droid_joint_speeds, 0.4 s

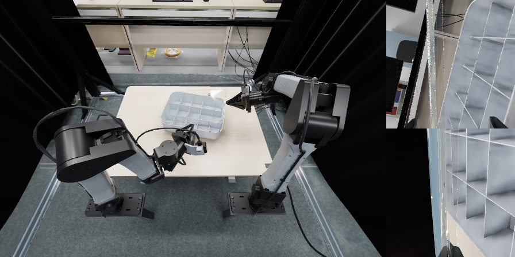R joints -11 112 82 -58 -67 5, 392 -192 170, 20 90 -39, -12 -38 -92, 2. L joints -60 103 20 78 -30 70, 266 -23 131, 86 -50 -8, -22 -22 -95, 39. Camera -83 -15 647, 57 -2 -82, -1 -100 1

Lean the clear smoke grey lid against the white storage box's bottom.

[0.00, 0.00, -0.01, 0.02, 0.00, 0.01, 1.00, 0.01, 0.01, 0.02, 0.00, 0.01, 0.01, 0.61]
